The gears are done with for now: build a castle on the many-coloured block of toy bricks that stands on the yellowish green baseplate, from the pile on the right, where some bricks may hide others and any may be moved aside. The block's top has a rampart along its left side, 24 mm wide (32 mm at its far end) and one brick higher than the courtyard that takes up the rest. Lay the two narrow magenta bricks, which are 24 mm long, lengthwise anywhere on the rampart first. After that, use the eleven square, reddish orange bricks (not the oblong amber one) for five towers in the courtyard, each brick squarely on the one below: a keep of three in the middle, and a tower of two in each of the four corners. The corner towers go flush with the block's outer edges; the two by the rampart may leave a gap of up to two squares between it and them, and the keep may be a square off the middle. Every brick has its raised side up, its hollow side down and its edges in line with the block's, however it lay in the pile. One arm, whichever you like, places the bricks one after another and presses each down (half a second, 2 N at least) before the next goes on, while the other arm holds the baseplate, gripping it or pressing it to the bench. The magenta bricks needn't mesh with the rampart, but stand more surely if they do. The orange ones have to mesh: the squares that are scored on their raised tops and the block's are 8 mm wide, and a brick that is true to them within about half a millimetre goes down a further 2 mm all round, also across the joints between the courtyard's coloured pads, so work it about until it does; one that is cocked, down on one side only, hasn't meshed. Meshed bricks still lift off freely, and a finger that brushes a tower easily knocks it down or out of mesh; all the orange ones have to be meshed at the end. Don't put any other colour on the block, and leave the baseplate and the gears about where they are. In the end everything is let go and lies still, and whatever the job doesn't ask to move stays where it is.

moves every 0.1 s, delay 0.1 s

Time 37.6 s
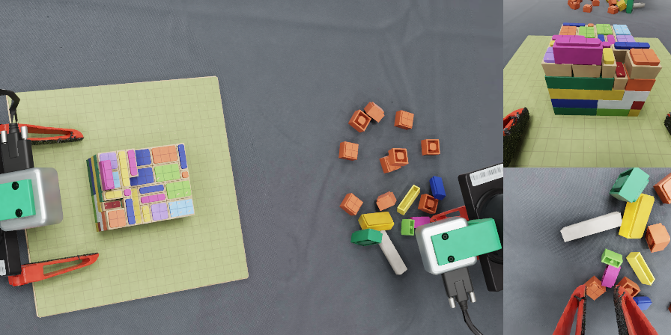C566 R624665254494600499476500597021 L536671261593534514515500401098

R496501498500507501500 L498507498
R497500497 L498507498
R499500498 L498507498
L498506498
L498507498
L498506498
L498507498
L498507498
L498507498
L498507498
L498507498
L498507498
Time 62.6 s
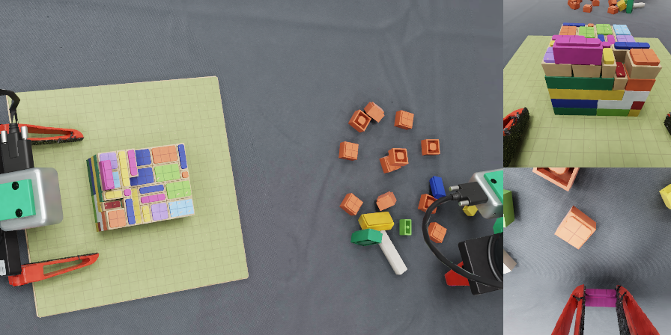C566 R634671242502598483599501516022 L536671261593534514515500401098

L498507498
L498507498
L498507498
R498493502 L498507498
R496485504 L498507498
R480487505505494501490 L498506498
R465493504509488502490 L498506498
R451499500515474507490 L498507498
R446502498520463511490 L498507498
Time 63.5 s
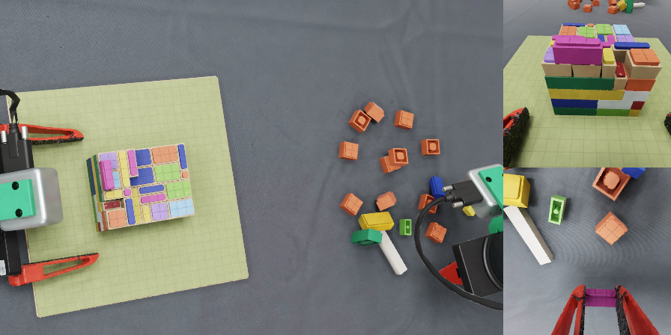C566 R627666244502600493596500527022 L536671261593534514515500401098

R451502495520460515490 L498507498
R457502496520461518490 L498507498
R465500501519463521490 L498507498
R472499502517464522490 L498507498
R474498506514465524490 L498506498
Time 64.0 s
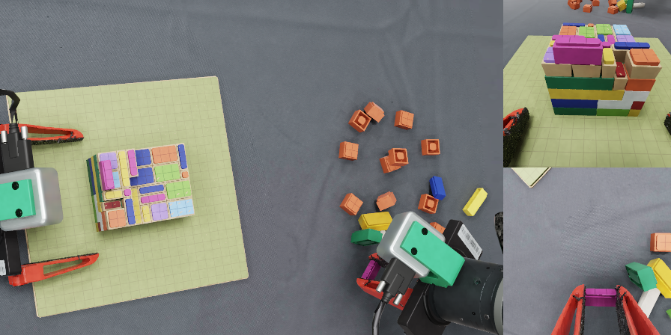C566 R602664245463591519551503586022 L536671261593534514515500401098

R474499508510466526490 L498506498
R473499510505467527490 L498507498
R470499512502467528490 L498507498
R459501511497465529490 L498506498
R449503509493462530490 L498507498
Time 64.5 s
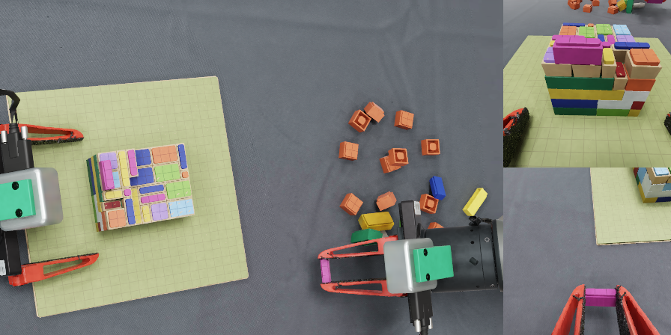C566 R589664246422562489486501599022 L536671261593534514515500401098

R445507507492470524490 L498507498
R443511504492480516490 L498507498
R460513497495487509490 L498507498
R472517499498495504490 L498507498
R486513498 L498507498
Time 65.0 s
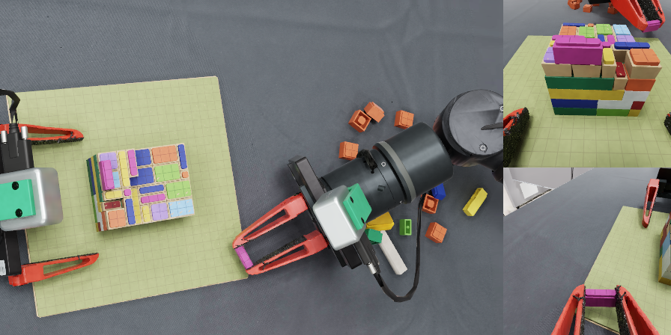C566 R571668248419535453450501586022 L536671261593534514515500401098

R493510500501499500490 L498506498
R496506500 L498507498
R497505499 L498507498
R498505499 L498507498
R498504500 L498507498
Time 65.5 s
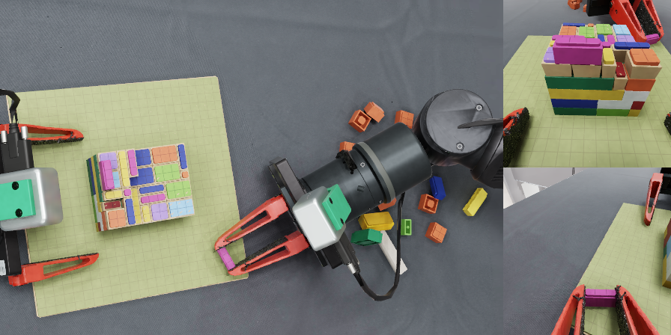C566 R569671248419535452449501586022 L536671261593534514515500401098

R498503500500500500521 L498506498
R497502499500500501521 L498507498
R498502499500500501516 L498507498
R498502499 L498507498
R498502499 L498506498
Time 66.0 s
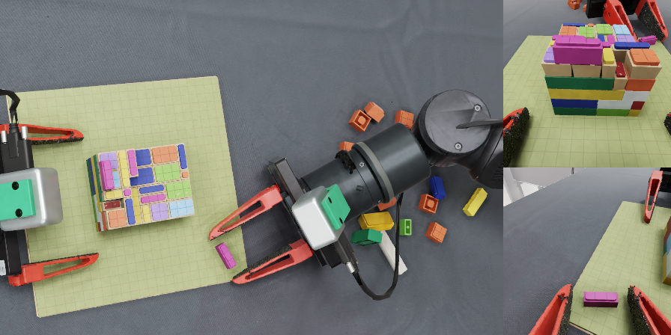C566 R569671249419534452449501586041 L536671261593534514515500401098

R498501499 L498507498
L498507498
R500494507506500494514 L498507498
R501488515511500488514 L498507498
R502485515519500476508 L498506498
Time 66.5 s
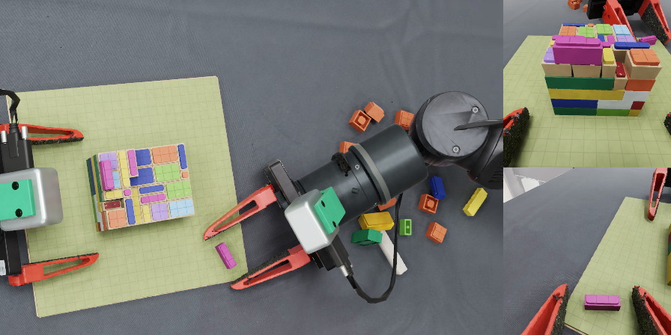C566 R568671248422540453449501586051 L536671261593534514515500401098

R504486512524501466500 L498507498
R502487504527499463500 L498507498
R501491499526497460500 L498507498
R495493494520496468500 L498507498
R487493490514495477500 L498507498
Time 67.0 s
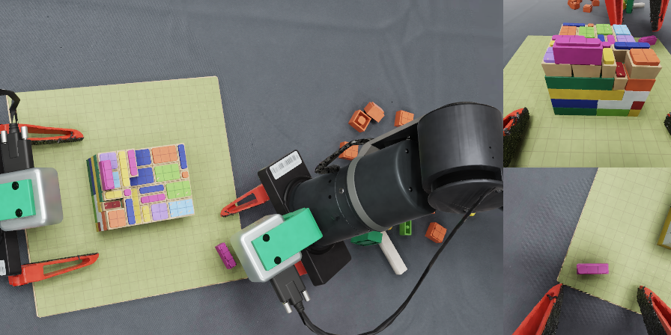C566 R572669252468593482452501588055 L536671261593534514515500401098

R491499492507497489500 L498507498
R490504494502497499500 L498507498
R498505498 L498507498
R500502499 L498506498
L498507498
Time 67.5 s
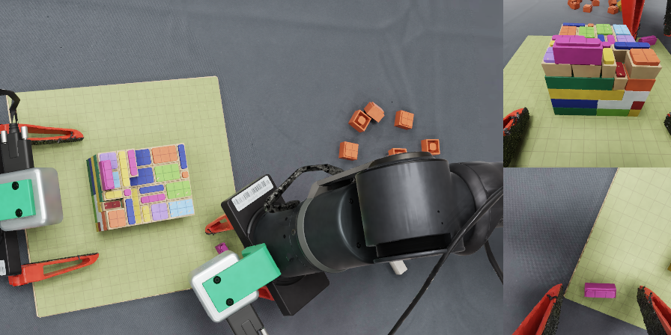C566 R569669249483598489448500586055 L536671261593534514515500401098

L498507498
L498507498
L498507498
L498507498
L498507498
L498507498
L498507498
L498507498
L498507498
L498507498
R500503499499501500482 L498506498
R501507498499502500482 L498507498
R501507499499502500490 L498507498
R500505499500501500500 L498507498
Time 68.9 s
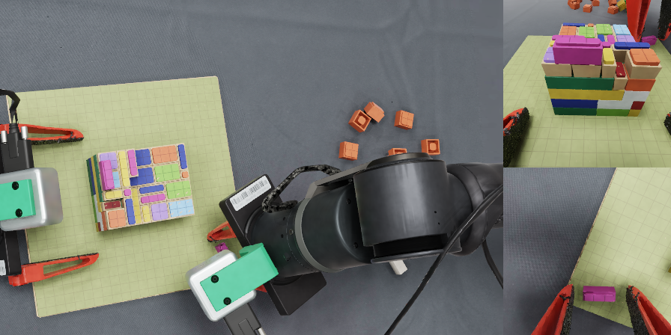C566 R569671249482598489449500586038 L536671261593534514515500401098

R500503501 L498507498
R500502499 L498507498
R500501500500500500462 L498507498
R500501500500500500462 L498507498
R500500500500500500478 L498507498
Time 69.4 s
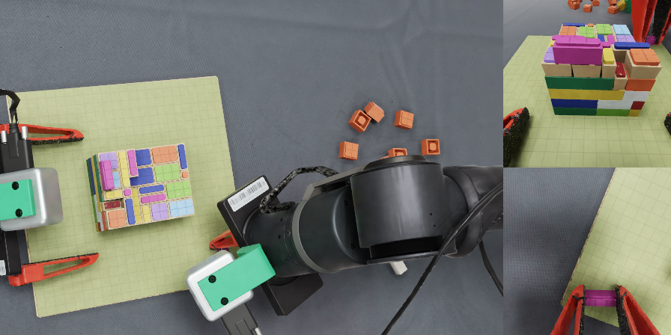C566 R569672249482598490449500586022 L536671261593534514515500401098

R500500499500500500479 L498507498
R500500499499500500479 L498507498
R500500500500500500479 L498507498
R500497501 L498507498
R501494502500501499490 L498507498
R502493501 L498507498
R502493499 L498506498
R500486503 L498507498
R499480510501500499490 L498507498
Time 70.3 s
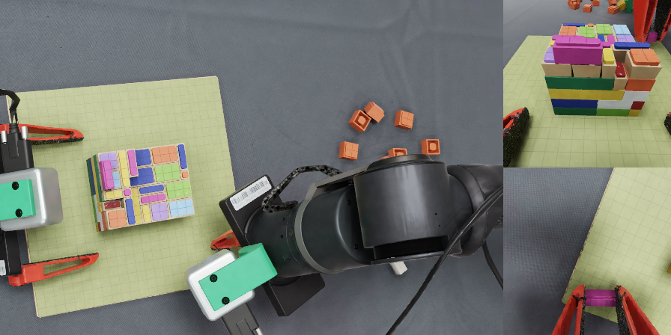C566 R569670249482598489450500587022 L536671261593534514515500401098

R489470519504505500490 L498507498
R479465520504510500490 L498507498
R466465519501516501490 L498507498
R460469519499522501490 L498507498
R460484516500517501490 L498507498
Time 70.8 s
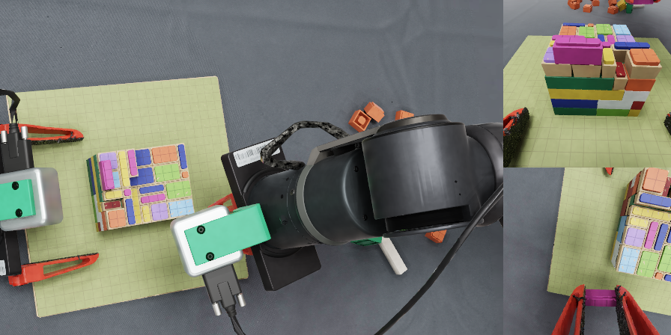C566 R561656256481598495471500596022 L536671261593534514515500401098

R462496510500509501490 L498507498
R470506503499503501490 L498507498
R477510499 L498507498
R485507498 L498507498
R490503500 L498507498
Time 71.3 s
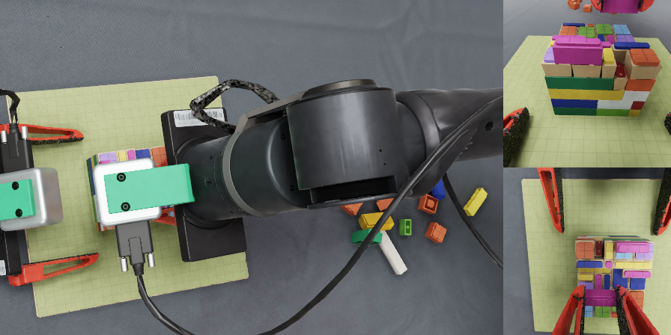C566 R547656261479598497484500599022 L536671261593534514515500401098

R494502502 L498507498
R495503501 L498507498
R496503501 L498507498
R497503500 L498507498
R497502500 L498507498
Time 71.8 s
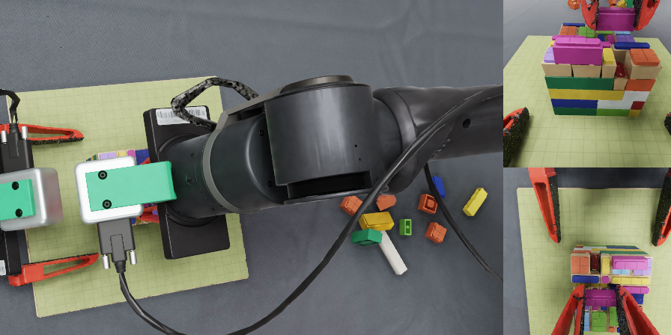C566 R545658261479598497484500599022 L536671261593534514515500401098

R497501499 L498507498
R497500499 L498506498
L498507498
L498507498
L498507498
L498507498
L498507498
L498507498
L498507498
L498507498
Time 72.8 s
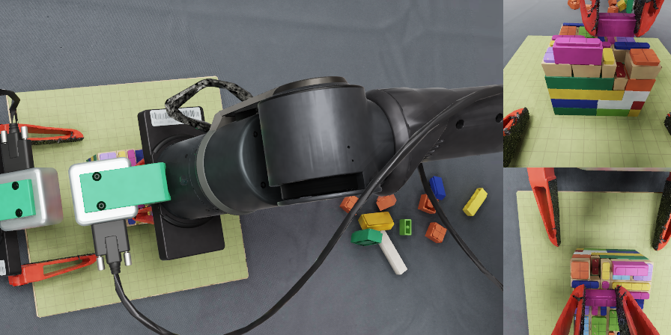C566 R544658261479598497484500599022 L536671261593534514515500401098

L498507498
L498507498
L498507498
L498507498
R499501501 L498507498
R498502501 L498506498
R498503501 L498507498
R497503500 L498507498
R498503500 L498507498
R499502499 L498507498
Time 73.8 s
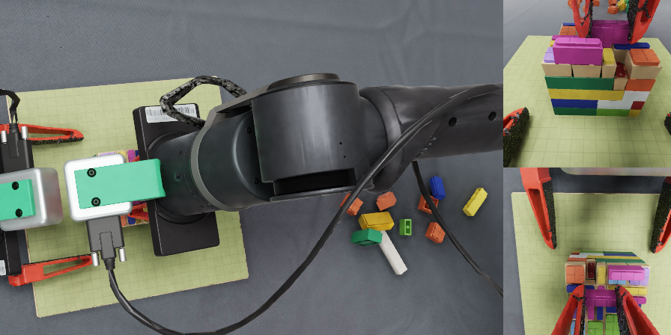C566 R544659262479598497484500599022 L536671261593534514515500401098

R499501500 L498507498
L498507498
R499501501 L498507498
R499501501 L498506498
R499501501 L498507498
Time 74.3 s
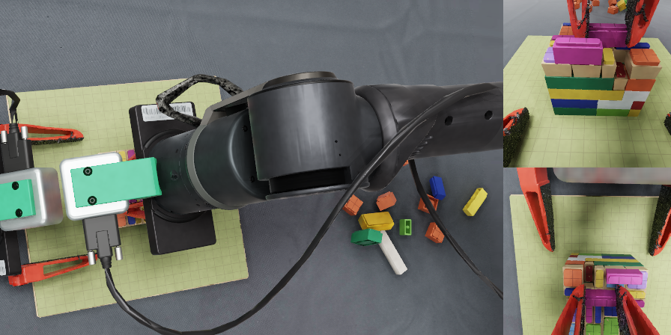C566 R543659262479598497484500599022 L536671261593534514515500401098

R499502501 L498507498
R500502501 L498507498
R500504501 L498507498
R501505501 L498507498
R502506500 L498507498
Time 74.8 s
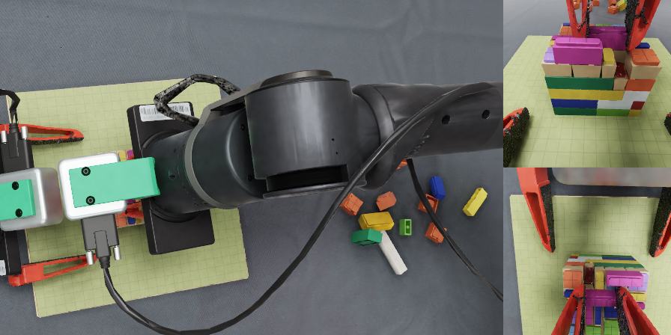C566 R543659262479598496483500599022 L536671261593534514515500401098

R502506500 L498507498
R502506500 L498507498
R501506500 L498507498
R501506500 L498507498
R501506500 L498507498
R501506500 L498506498
R501506500 L498507498
R501506500 L498507498
R502506500 L498507498
R502506500 L498507498
R501506500 L498506498
R501506500 L498507498
R501506500 L498507498
R501502500 L498507498
R501499501 L498507498
R501499501500501500517 L498507498
R501499501500501500517 L498507498
R501499500500501500514 L498506498
L498507498
L498507498
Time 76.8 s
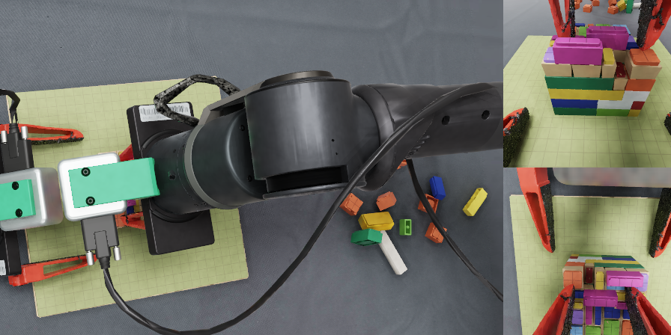C566 R543659262479598496483500599038 L536671261593534514515500401098

L498507498
L498506498
R501498502 L498507498
R501495503501500500500 L498507498
R501491503 L498507498
R501488503 L498507498
R509486503500500500490 L498506498
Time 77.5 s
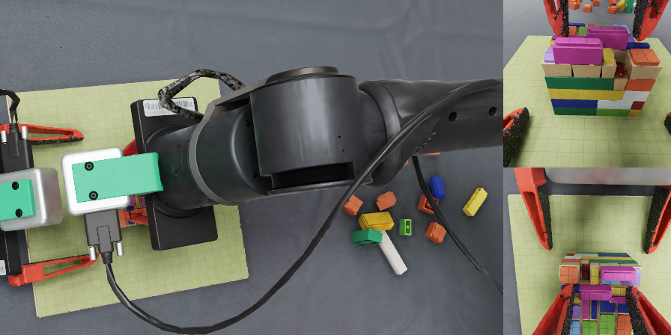C566 R543658263479598497484499599038 L536671261593534514515500401098

R518485504500499500490 L498507498
R539491509500502500494 L498507498
R555497513500505500500 L498507498
R570503516499510499500 L498507498
R575505516499512499500 L498507498
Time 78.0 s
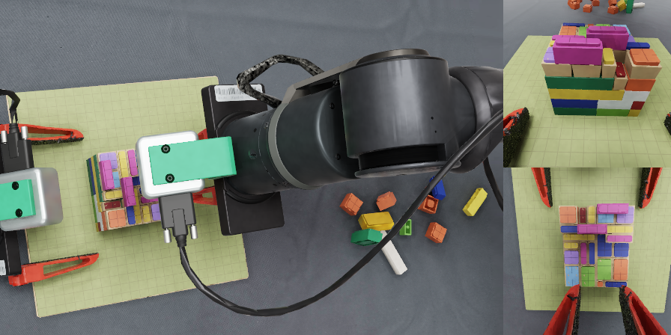C566 R558653266478598498487499599029 L536671261593534514515500401098

R576507516499513499500 L498507498
R576508516499514499500 L498507498
R577509516499515499500 L498507498
R577509516499514500500 L498507498
R576510515498513499500 L498507498
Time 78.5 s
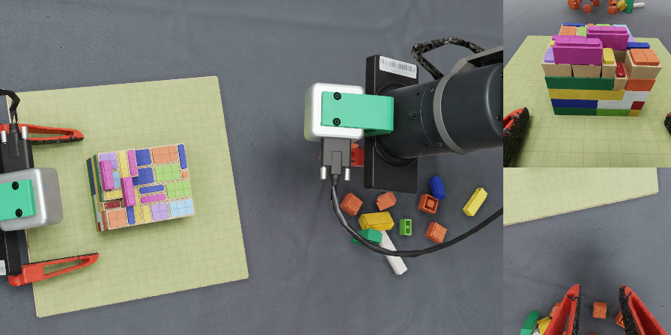C566 R592656275478598502507500600029 L536671261593534514515500401098

R576511515498512498500 L498507498
R562514511498507499500 L498507498
R550517508499505499500 L498507498
R526516506500503500500 L498507498
R507513505501501500500 L498507498
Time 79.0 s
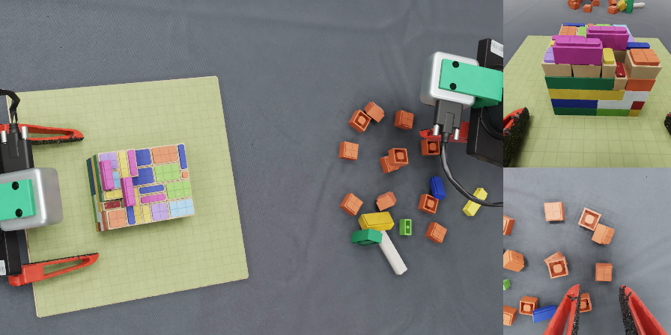C566 R621662283480598503520501598029 L536671261593534514515500401098

R498507502 L498507498
R496503500 L498507498
R497501500 L498506498
R497501500 L498507498
R497501500 L498507498
R497501500 L498507498
R498501500 L498507498
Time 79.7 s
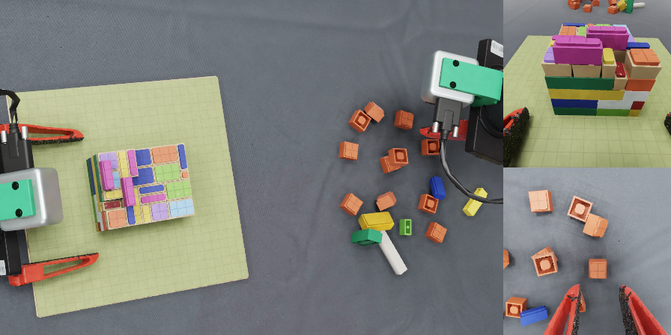C566 R622665283480598504521500598029 L536671261593534514515500401098

L498506498
L498507498
L498507498
L498507498
L498507498
L498507498
R498508498 L498507498
R496515496499499500500 L498507498
R495517496 L498506498
R496514499 L498507498
